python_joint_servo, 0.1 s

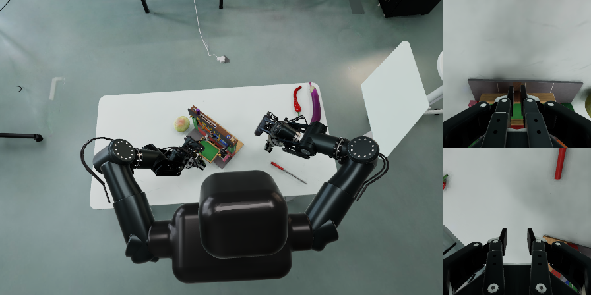R joints 94 -41 -17 99 -82 51 -17, 390 -221 155, 33 1 -94, -77 58 -26, 33. L joints -93 21 40 -101 57 -8 21, 340 107 78, 28 -26 -92, 68 73 0, 12. Camera 9 17 1214, 31 -1 -95, -7 -100 -1
right.servo_j([1.638, -0.707, -0.297, 1.736, -1.424, 0.892, -0.290])
right.gripper.move(0.033)
left.servo_j([-1.631, 0.370, 0.692, -1.766, 0.993, -0.138, 0.365])
left.gripper.move(0.012)

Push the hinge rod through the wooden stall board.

right.gripper.move(0.032)
left.servo_j([-1.639, 0.373, 0.701, -1.749, 1.024, -0.155, 0.323])
left.gripper.move(0.000)
